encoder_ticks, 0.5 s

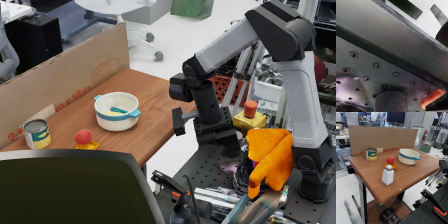R joints -5 111 67 -58 12 -40, 241 -82 10, -24 -18 -95, 60 -80 0, 65. Camera -110 744 687, 47 -68 -56, -82 -57 0
1995,3316,2808,1383,2183,1589,65

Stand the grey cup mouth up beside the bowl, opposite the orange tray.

1998,3320,2811,1377,2184,1592,26
